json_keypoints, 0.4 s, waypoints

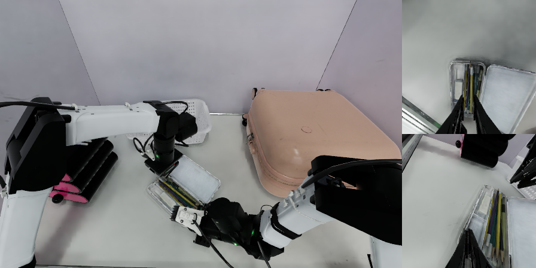R 171 52 26, 37 80 -47, 92 -24 31, 0. L 294 127 83, 3 12 -99, 80 -60 -5, 14. Camera -88 6 601, 75 0 -66, 2 -100 2
{"right": {"points": [126.8, -44.1, 82.8, 161.5, 54.3, 22.8, 179.9, 49.6, 29.0]}, "left": {"points": [290.6, 113.4, 201.8, 307.5, 117.3, 81.9, 280.6, 137.4, 83.5]}}

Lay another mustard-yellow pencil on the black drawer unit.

{"right": {"points": [126.9, -44.0, 82.9, 161.6, 54.4, 22.8, 180.1, 49.6, 28.9]}, "left": {"points": [293.2, 110.1, 171.1, 310.8, 110.9, 51.2, 284.2, 130.2, 52.0]}}
